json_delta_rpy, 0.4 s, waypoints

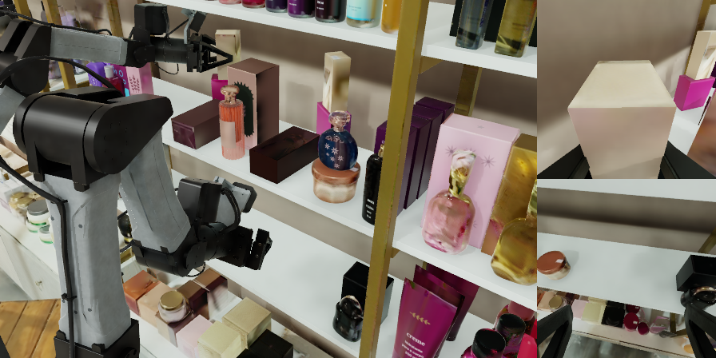R 366 -147 -62, 84 17 -51, 20 -98 0, 97. L 650 151 150, 63 -77 -9, -77 -63 0, 37. Camera -127 -621 487, 65 54 -53, 64 -77 -1

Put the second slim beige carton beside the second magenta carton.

{"right": {"position": {"x": 0.1, "y": 0.0, "z": 0.2}, "grip": 1.00}, "left": {"position": {"x": 0.0, "y": 2.2, "z": 0.0}, "rotation": {"roll": 0.0, "pitch": 0.1, "yaw": 0.3}, "grip": 0.33}}
